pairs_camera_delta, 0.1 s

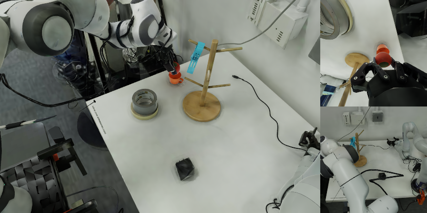R 61 -170 1123, 39 59 71, 4 -78 63, 54. Camera 865, 0 -62 -78

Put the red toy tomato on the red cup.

position x=+9 y=+1 z=+11 rotation rx=+0.4 ry=+0.2 rz=-0.4 grip=-41
